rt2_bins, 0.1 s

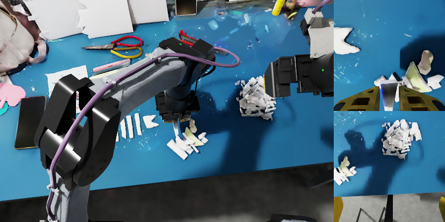R 271 -236 283, 37 5 -93, 6 -100 -3, 93. L 295 0 70, -6 5 -100, 15 -99 -6, 15. Camera 0 -5 719, 44 4 -90, 2 -100 -3

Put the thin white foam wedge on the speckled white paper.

0 127 135 122 127 132 128 13 132 139 128 128 128 129 226
